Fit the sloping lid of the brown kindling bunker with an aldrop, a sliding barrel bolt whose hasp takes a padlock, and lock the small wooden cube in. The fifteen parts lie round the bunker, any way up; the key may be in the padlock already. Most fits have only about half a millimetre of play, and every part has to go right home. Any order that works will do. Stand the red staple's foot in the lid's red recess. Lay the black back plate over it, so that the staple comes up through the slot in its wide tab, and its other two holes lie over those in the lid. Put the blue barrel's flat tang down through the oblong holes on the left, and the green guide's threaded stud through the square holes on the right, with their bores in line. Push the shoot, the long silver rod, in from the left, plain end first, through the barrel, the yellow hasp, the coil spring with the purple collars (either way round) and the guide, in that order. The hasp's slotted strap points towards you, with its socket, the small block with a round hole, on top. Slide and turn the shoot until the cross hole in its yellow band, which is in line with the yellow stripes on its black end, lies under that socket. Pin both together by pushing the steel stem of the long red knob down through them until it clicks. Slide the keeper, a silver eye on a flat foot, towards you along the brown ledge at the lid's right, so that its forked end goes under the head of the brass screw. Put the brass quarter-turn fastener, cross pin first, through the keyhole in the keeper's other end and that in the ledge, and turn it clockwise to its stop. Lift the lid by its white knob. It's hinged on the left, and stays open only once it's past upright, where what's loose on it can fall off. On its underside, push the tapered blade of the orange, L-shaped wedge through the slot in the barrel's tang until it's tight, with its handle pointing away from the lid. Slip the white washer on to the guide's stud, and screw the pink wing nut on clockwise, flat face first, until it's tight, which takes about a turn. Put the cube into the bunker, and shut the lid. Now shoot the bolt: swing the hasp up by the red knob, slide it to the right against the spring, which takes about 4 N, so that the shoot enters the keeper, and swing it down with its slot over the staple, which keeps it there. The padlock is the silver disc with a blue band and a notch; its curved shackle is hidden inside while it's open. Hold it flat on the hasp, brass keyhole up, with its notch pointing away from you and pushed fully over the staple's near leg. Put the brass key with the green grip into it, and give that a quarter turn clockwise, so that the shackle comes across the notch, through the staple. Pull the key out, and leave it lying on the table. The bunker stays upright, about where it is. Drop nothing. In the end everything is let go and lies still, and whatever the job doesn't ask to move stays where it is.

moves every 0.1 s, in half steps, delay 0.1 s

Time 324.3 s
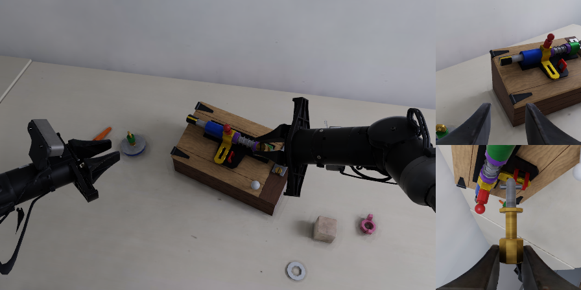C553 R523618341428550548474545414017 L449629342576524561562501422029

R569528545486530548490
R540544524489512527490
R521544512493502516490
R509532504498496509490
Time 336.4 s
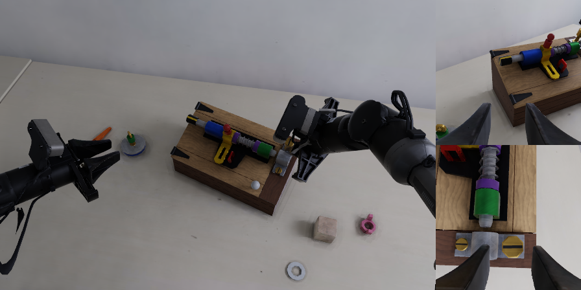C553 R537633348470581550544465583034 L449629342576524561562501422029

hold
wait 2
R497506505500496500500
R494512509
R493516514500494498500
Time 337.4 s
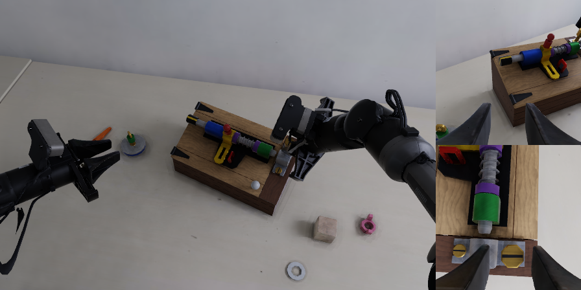C553 R536634350469581549542465584034 L449629342576524561562501422029

R499508506500498498467
R501508504500498498481
R501508504500498498484
R501508504500498498484
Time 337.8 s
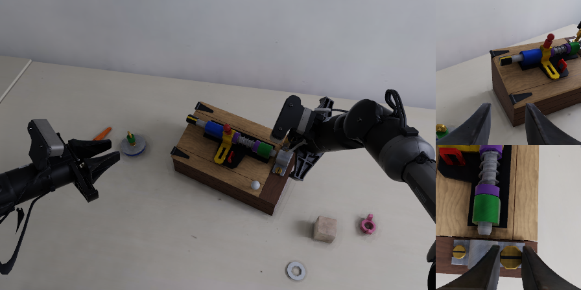C553 R536634350469581549542465584017 L449629342576524561562501422029

R501506504500498498484
R501506504
R501506504
R501506504
R501506504
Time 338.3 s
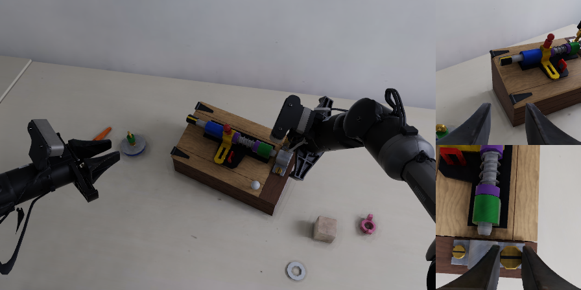C553 R536634350468581549541465585017 L449629342576524561562501422029

R503506503
R502506502
R502506502
R502506502
R500506502
R500506502
R502504502
R502504502
R502504502
R503506503503512503490
R503508503504522507490
R503508503507538513490
R505508503508550519490
R505508503510556520490
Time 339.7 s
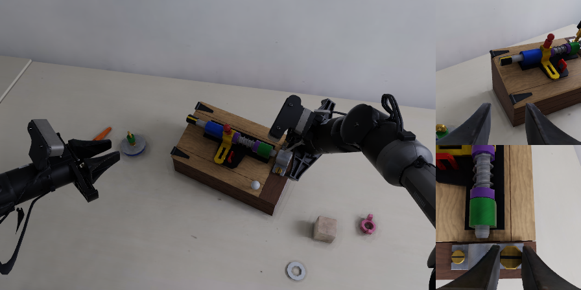C553 R536634350472578555555466576017 L449629342576524561562501422029

R503508503510558520490
R503508503508552517490
R504508501508546517490
R504508501505538515490
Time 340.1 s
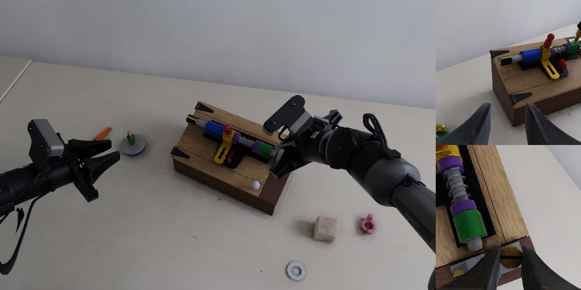C553 R536634351483573566577468555017 L449629342576524561562501422029

R504510499505534513490
R504510499504530511490
R503510497503528512490
R503512497503528512490
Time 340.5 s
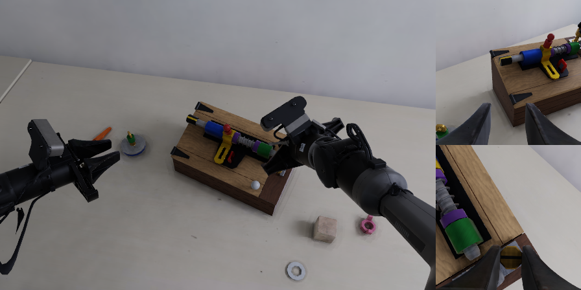C553 R535634351491570571586470541017 L449629342576524561562501422029

R503512497503528512490
R503512497503528514490
R505512497501530514490
R506512499501534516490
